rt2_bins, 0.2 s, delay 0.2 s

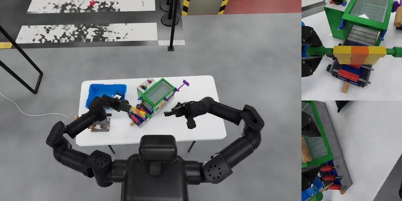R 440 -103 208, 33 45 -83, -51 83 24, 62. L 489 209 210, 40 -26 -88, -79 39 -47, 24. Camera -93 15 1377, 47 1 -88, 1 -100 -1

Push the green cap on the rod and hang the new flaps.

0 136 116 119 137 154 79 77 139 125 128 118 116 111 236
